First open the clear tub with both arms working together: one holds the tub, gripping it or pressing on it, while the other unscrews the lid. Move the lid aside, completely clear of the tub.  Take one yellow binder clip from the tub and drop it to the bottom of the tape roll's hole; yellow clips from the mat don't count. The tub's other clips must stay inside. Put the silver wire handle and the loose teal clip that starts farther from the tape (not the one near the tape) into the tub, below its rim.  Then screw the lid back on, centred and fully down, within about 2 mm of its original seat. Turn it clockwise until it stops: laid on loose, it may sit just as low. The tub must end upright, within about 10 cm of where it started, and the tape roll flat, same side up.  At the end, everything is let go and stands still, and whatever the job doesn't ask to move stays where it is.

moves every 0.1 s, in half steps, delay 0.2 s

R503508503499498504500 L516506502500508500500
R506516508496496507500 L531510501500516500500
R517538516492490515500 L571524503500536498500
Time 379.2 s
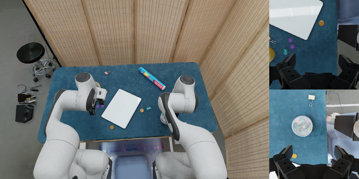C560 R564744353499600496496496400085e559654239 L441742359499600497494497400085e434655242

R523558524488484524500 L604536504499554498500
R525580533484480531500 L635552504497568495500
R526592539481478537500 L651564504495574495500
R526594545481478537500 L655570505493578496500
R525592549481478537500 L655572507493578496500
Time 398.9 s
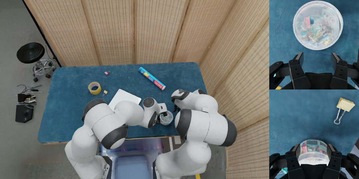C560 R582798366470595495516500401055e568651298 L550798361530595505517500401055e472660306

L497494497
L497494497
L497494497
L497494497
L497494497
L497494497
R499500498 L497496497
R497500497 L499498498
R493502496 L501500496
R489502495 L505504497
R483502494 L509504496
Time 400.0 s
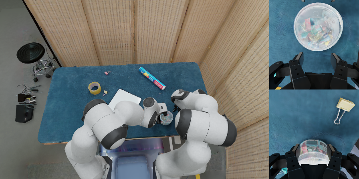C560 R582798366470595495516500401055e568651298 L550798361531595506517500401055e471660306

R479502493 L515504497
R477502494 L521504499
R475500494 L526504502
R475498494 L528506505
R475498494 L530508505
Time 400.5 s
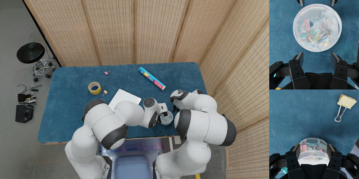C560 R580798365470595495517500401055e567651298 L551797361531595506516500401055e472660306

R477496492 L523510506
R479494493 L521512505
R480488491 L522506503
R480480489 L520500503
R480472487 L520490501
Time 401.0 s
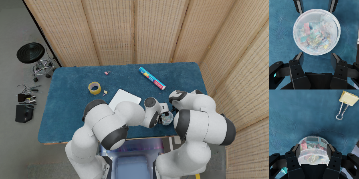C560 R578799365470595495517500402055e567651298 L553796361532595506516501401055e472660305

R479464485 L521480499
R479456483 L519472498
R479450483 L519466496
R480446481 L517464496
R480444481 L518466494
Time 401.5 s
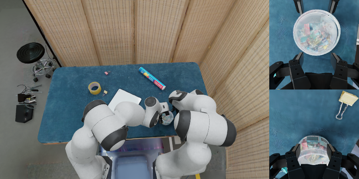C560 R579798366471596496517501401055e567650296 L553794361532595506517500401055e471659304

R479442483 L515464497
R479440485 L513464499
R477442486 L511466498
R479446487 L511470498
R479456485495500503500 L511482498
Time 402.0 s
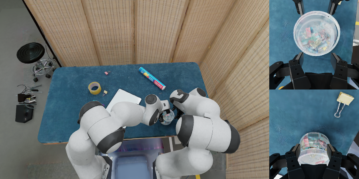C560 R579792366471596496516501401055e568649291 L554788361532595505517500401055e468657302

R479466485495500503500 L511490497
R479472483495500503500 L512498495
R479476483493498502500 L512502495
R479476483493498502500 L512502495
R479476483493498502500 L512502495
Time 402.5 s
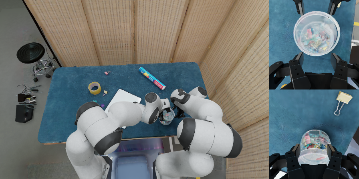C560 R579789367471596497516502401055e568648287 L554785362532594505517499401055e466656301

R480478487 L513500497
R481482491 L513500499
R483486492 L515500499
R483490492 L515500497
R483492492 L515500497
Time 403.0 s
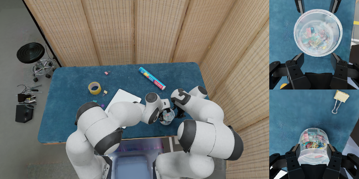C560 R578787366470595495517500401055e568648285 L553785362531595505517499401055e466656300

R483494492 L515500497
R483494492 L515500497
R483494492 L515500499
R483494492 L515500499
R483494492 L515500499
R483494492 L515500499
R483494492 L515500499
R483494492 L515500499
R464494485 L496500493
R445496479 L477502486
R408498465 L441504473
R379500456 L412504464
R358502449 L391502457
R348502447 L381498455
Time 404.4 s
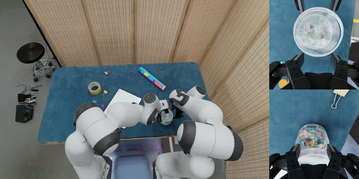C560 R573787364470595493517498401055e567648284 L548787360529595504517499402055e464655299

R347504444505502503500 L382494453
R351504443505502503500 L386490452503502497500
R359508445 L394494454503502495500
R366512449 L401496458505502495500
R391540459 L426524468505504495500
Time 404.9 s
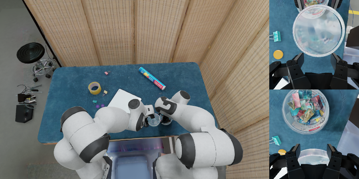C560 R549788356470595493518498402055e564647277 L524790352528596503518498402055e454650293

R413566467 L448548475505502497500
R440592477 L473574485
R459612484 L492592492
R475612492495498495500 L508592500
R487602503496498493500 L519586509
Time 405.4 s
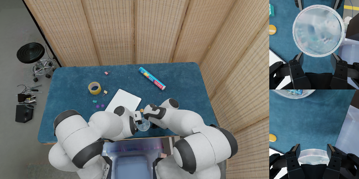C560 R531795349467594497516502401055e561647279 L506797345531595505518499402055e451649290

R495580513496498493500 L524566518
R496560516498498493500 L525550523
R506538518 L518528521
R514522518 L506514516
R526500521 L495490513
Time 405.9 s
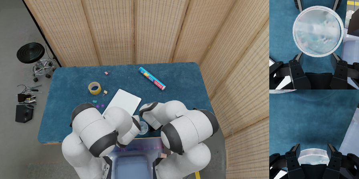C560 R530808347468595494516499401055e553650295 L505809343530595504517499401055e462654298

R539482526 L485474511502502499500
R551434537504498499500 L483426510503506503500
R557386547 L482384508503510505500
R568372566507500504479 L489352503502512509471e335448364
R580372579510498509479 L497332497503514511471e327456339
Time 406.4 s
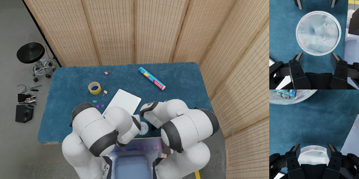C560 R533806350471595491520497402055e554650295 L505807345529596504514500401055e461653297

R601412601512492509480 L533356502504526519472e383468379
R621456620511488507494 L565386512506536528486e443484429
R634494633509484504500 L600424528507544539500e506500493
R643518641506480501500 L631460544506548543500
R645534648504480499500 L657490558502550542500
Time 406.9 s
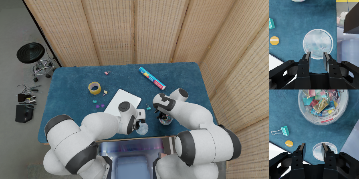C560 R547786365464593497524505403034e565648282 L512786346524597502500502400026e446648285

R646540653502478499500 L671514566497548538500
R646542655504478501500 L672536570489546536500
R643540656503480503500 L670546572487544536500
R643538656505480503500 L672546572485544536500
R643536656507482504500 L672540572487546536500
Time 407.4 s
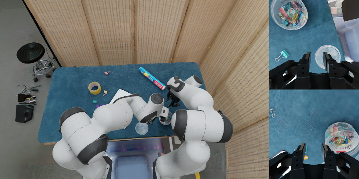C560 R570784388462592497535511407034e565652301 L538778352501600501466501406026e456651294

R624544635507484504500 L645548564489540530500
R604554614507486504500 L618558557490534524500
R570552577505490503500 L569568547494520517500
R542546549503494503500 L530570538499512512500
R524534530 L504552534502506509500
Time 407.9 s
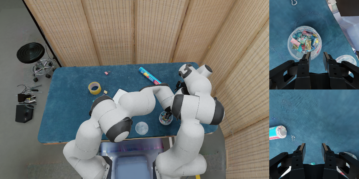C560 R590787410460592496544515412034e569663322 L564783359483598495445486418026e477667314

R518522521 L493530529504504507500
R517514516 L494512525505502505500
R521514515 L498506526505502503500
R520516511 L496506524505504503500
R517516508 L495508521505504505500
